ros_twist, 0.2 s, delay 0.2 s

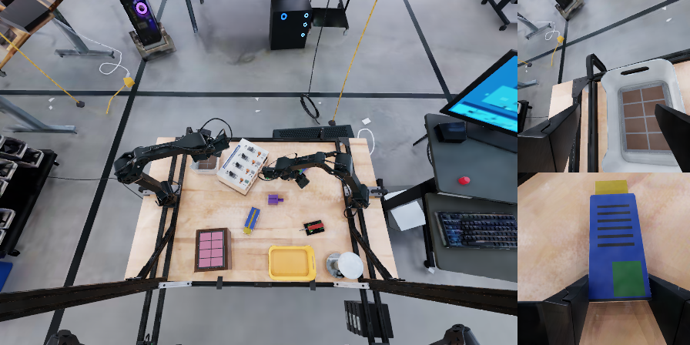R 167 -189 21, 42 -48 -77, -75 -66 0, 44. L 227 293 197, 66 31 -69, -2 -90 -43, 64. Camera -296 20 1054, 40 0 -91, 1 -100 0

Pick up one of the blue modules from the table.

right_twist: {linear: {x: -0.001, y: -0.004, z: 0.154}, angular: {x: 0.00, y: 0.00, z: 0.00}}
right_gripper: {position: 0.030}
left_twist: {linear: {x: 0.000, y: 0.000, z: 0.000}, angular: {x: 0.00, y: 0.00, z: 0.00}}
left_gripper: {position: 0.064}
